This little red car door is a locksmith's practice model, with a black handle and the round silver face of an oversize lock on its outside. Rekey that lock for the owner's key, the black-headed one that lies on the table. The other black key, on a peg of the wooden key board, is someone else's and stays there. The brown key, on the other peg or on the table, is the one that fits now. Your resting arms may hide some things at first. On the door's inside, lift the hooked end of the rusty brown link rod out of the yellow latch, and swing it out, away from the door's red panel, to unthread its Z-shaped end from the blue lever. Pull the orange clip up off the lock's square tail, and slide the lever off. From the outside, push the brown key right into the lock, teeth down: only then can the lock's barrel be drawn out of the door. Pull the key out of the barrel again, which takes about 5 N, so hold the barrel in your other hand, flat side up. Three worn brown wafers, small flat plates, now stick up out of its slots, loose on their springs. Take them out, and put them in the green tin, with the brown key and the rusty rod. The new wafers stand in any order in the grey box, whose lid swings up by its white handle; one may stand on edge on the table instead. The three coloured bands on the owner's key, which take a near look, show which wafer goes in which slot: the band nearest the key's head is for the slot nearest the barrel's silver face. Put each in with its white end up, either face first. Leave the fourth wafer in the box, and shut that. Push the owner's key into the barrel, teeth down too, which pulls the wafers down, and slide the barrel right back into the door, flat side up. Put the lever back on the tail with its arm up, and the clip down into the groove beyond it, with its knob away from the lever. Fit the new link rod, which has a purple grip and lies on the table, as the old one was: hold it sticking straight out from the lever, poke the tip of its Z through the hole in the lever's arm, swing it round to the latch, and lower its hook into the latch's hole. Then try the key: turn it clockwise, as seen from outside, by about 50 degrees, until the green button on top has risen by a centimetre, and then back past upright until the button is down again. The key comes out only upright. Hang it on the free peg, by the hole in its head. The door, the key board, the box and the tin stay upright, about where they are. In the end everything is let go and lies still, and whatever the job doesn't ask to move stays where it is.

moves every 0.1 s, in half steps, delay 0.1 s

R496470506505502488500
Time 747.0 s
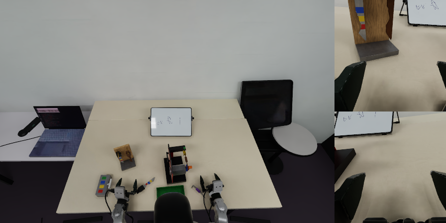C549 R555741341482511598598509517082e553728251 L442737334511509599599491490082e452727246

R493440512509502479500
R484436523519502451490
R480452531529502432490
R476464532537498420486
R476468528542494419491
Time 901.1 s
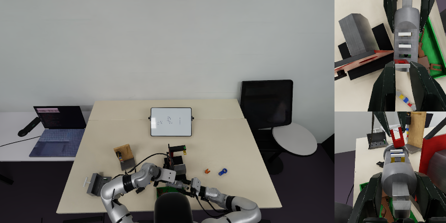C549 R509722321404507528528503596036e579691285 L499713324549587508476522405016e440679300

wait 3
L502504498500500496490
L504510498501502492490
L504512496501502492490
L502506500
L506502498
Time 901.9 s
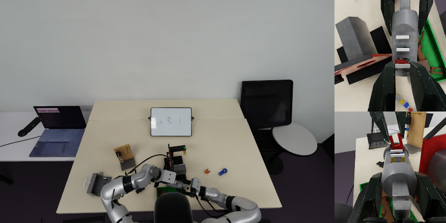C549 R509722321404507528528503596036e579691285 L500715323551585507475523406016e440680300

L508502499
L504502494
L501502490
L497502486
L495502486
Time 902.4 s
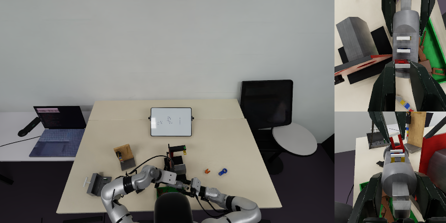C549 R509722321404507528528503596036e579691285 L500716323551585509476525406016e440681300

L497502490490500499490
L498500496484500503490
L500500498478502505490
L502502500478502507490
L502504502478502505490
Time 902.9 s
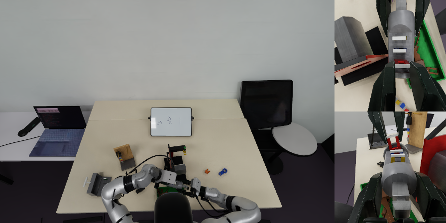C549 R509722321404507527528503596036e579691285 L500716322550587503475517405016e441680300

L502504500480504505490
L502504502480504503490
L504502502482504503490
L504502502484502503490
L504502502488502503490
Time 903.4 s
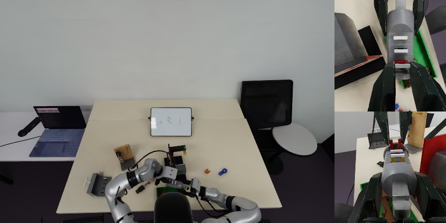C549 R509722321404507528528503596036e579691285 L500717323547588489473502404016e444680303

L502502500492502501490
hold
hold
hold
hold
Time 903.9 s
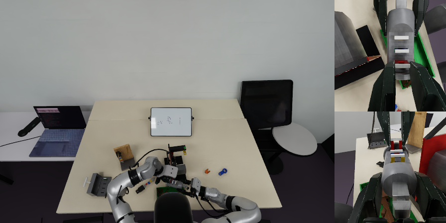C549 R509722321404507528528503596036e579691285 L500717323546588485473498404016e446680304

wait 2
L502506500
L504512500
L504512500500500498514
L502508498500500498511
L500504498500500500509
hold
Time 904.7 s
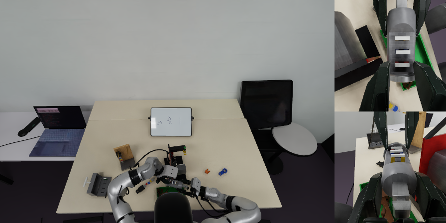C549 R509722321404507528528503596036e579691285 L501718323546588485472498404026e446680304

hold
hold
L498488502
L496474502
L496462504
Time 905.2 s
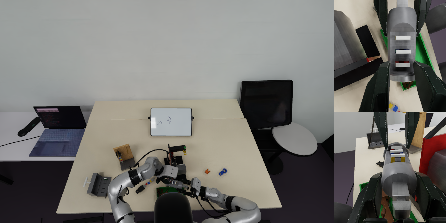C549 R509722321404507528528503596036e579691285 L501718323545588485472498404026e446680304

L496460504
L496472504
L498486504
L498494504
L498494504
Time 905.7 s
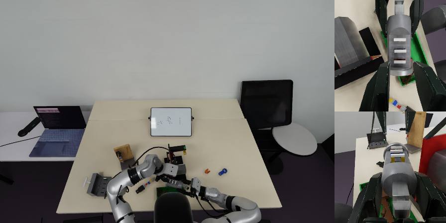C549 R509722321404507528528503596036e579691285 L500713323545588485472498404026e446677304

L500496502
L500496502
L500496502
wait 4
L482488503502496498500
L464476506502490498500
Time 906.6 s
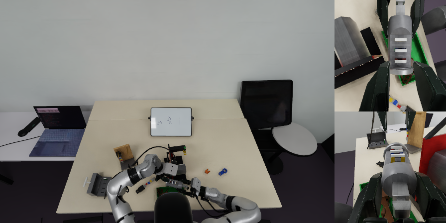C549 R509722321404507528528503596036e579691285 L500712324546588486473499404026e445677302

L423488507506480498500
L397506505508472499500
L377520504510466497500
L380522500510466497500
L380520498512464497500
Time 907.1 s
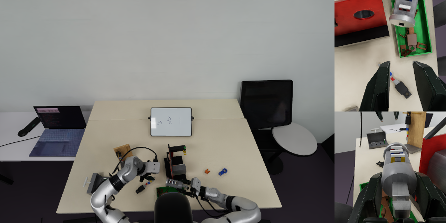C549 R509722321404507528528503596036e579691285 L478712326548588501497503400026e432676290

L382520498512462497500
L380518496514458495500
L382520496514456495500
L376518494514450495505
L378520494514450495505
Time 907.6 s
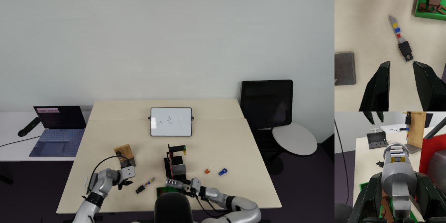C549 R509722321404507528528503596036e579691285 L449717325544586525531512405027e424673270

L373524487512444495500
L371528485512440495500
L365530481512434497500
L363530479512430499500
L359532476510424499500
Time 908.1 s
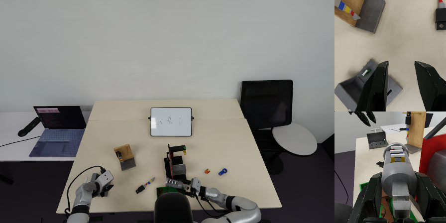C549 R509722321404507528528503596036e579691285 L422721323530581550567519429030e425668261

L353532474510418501500
L355534478510416503500
L361536481510418505500
L383530484506430504500
L399524483504440504500
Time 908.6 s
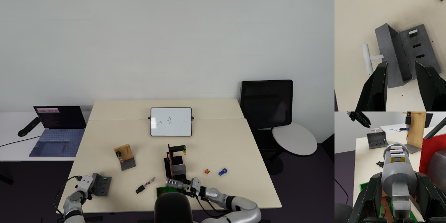C549 R509722321404507528528503596036e579691285 L395727322496575566594524478030e424671262

L437516482500464504500
L465510482498482502500
L483508481494492502500
L487508481494494502500
L489510483494496502500
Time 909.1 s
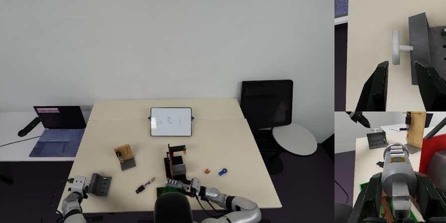C549 R509722321404507528528503596036e579691285 L386728322483573566597525497030e423674264

L491508485
L491506487
L495504492
L496502494
L498502496
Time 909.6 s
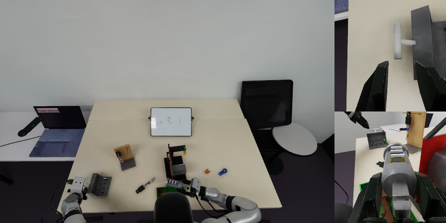C549 R509722321404507528528503596036e579691285 L385729320482574565597526497030e423674264

hold
hold
hold
L495508510
L493520520
L488524525500498500500
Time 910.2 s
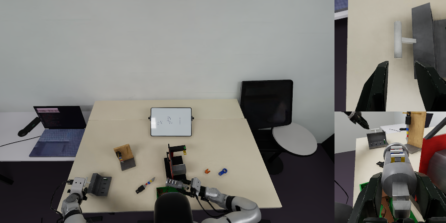C549 R509722321404507528528503596036e579691285 L385731321482574564597526498030e423675264

L488522527
L488520525
L490520523
L493510516500500500486
L497502510500500500486
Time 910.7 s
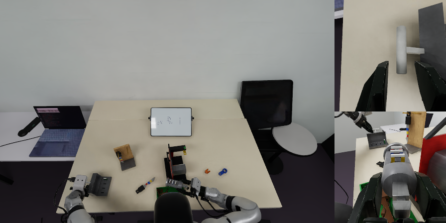C549 R509722321404507528528503596036e579691285 L383736325481575564597525499027e422682270

L500500504500502500491
L502500504
L502498506
L504500504
L510496505
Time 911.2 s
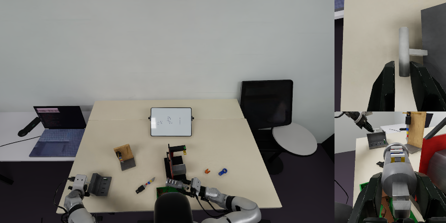C549 R509722321404507528528503596036e579691285 L382736326482575564597525498017e422682270

L516490503
L520486501
L520482501
L528484502
L534484502
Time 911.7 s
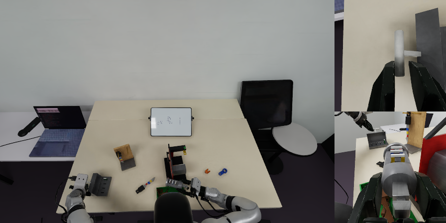C549 R509722321404507528528503596036e579691285 L385734326481575564596527498017e422679268

L542486503
L546488503
L550490503
L556494504
L558498504
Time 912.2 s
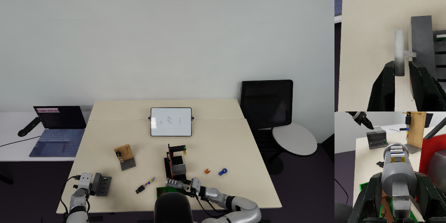C549 R509722321404507528528503596036e579691285 L392730325480574564596528498017e423674264

L558502504
L556506502
L556508502
L554510502
L554514504
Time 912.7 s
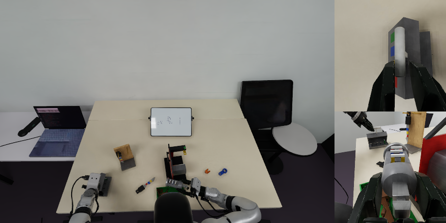C549 R509722321404507528528503596036e579691285 L402731325481575564596527498017e424671262

L552518503
L550522501
L548528501
L548532499
L544536499
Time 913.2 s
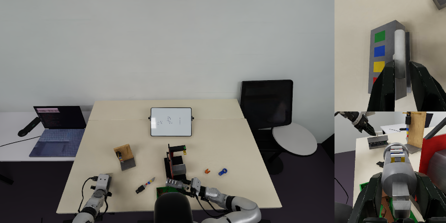C549 R509722321404507528528503596036e579691285 L411735326480574564596527498017e424671262

L542538499
L530526500
L516512499
L510504499500502498507
L510504499500500498507
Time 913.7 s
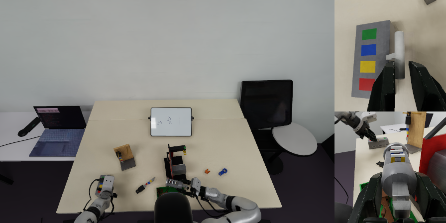C549 R509722321404507528528503596036e579691285 L416740326480574564596527498018e423674264

L508504499
L508504499
L506504498
L506504500
L504502500
